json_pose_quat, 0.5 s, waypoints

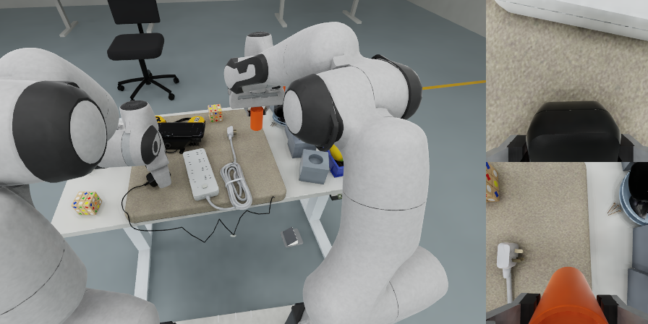R 666 -150 170, 1 -2 -100, 0 -100 2, 44. L 480 216 72, 0 0 -100, -92 -40 0, 58. Camera -119 -2 728, 69 -8 -72, -12 -99 0
{"right": {"position": [0.666, -0.150, 0.170], "rotation": [0.008, 1.000, 0.002, 0.004], "gripper": 0.044}, "left": {"position": [0.480, 0.216, 0.072], "rotation": [0.000, -0.837, 0.547, 0.000], "gripper": 0.058}}

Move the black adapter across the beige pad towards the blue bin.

{"right": {"position": [0.689, -0.132, 0.112], "rotation": [0.002, 1.000, 0.001, 0.001], "gripper": 0.038}, "left": {"position": [0.476, 0.215, 0.105], "gripper": 0.044}}
